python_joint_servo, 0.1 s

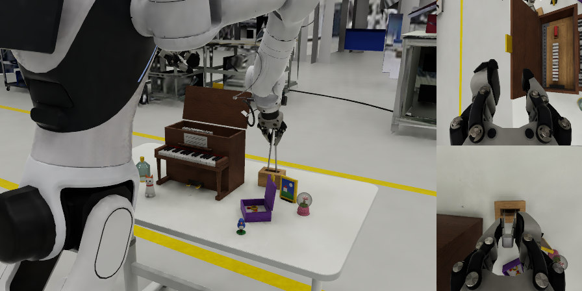R joints 23 -67 -60 -84 56 22 7, 545 -205 161, 47 6 -88, 11 -99 -1, 20. L joints 9 -37 -16 -101 47 -38 -23, 497 79 385, 37 -70 -61, -86 -1 -51, 33. Camera -658 -730 565, 81 50 -31, 52 -85 0
right.servo_j([0.402, -1.172, -1.043, -1.469, 0.975, 0.379, 0.114])
right.gripper.move(0.020)
left.servo_j([0.152, -0.642, -0.273, -1.768, 0.825, -0.656, -0.397])
left.gripper.move(0.033)

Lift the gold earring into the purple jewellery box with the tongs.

right.servo_j([0.380, -1.178, -1.044, -1.452, 0.972, 0.374, 0.105])
right.gripper.move(0.017)
left.gripper.move(0.034)
